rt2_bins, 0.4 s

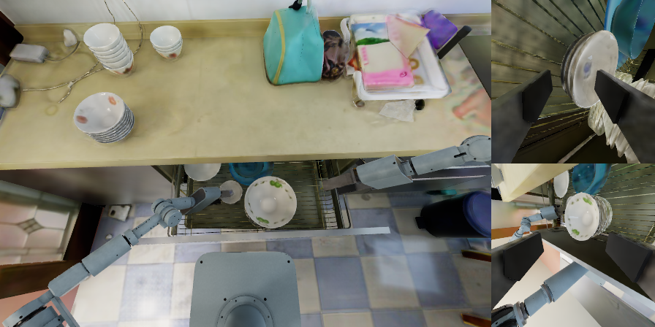R 466 -265 40, -6 69 -72, 6 -72 -70, 88. L 507 99 -273, 27 -56 -78, 34 -70 63, 58. Base. Head 0 68. Camera 304 0 643, 37 0 -93, 0 -100 0

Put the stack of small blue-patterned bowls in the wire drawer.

0 128 128 128 128 128 128 3 128 128 146 128 128 128 1 128 128 128 128 128
